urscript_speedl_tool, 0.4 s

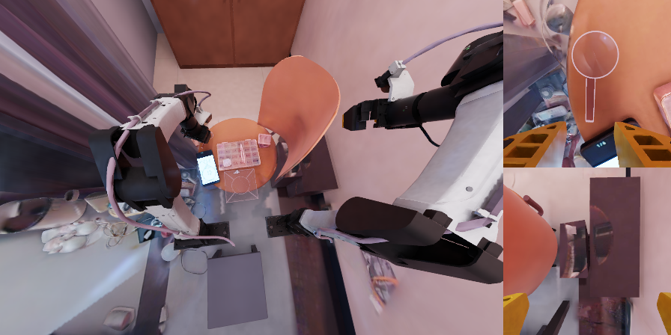R 335 319 253, -6 89 45, 99 1 12, 94. L -195 572 323, 2 99 13, 95 2 -31, 34. Camera 631, 5 95 31, 100 -6 0

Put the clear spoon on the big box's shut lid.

speedl(in_tool([0.000, 0.000, 0.000, 0.00, 0.00, 0.00]), a=5) # right
rq_move(0) # right
speedl(in_tool([-0.007, 0.000, 0.042, 0.00, 0.01, 0.01]), a=5) # left
rq_move(161) # left
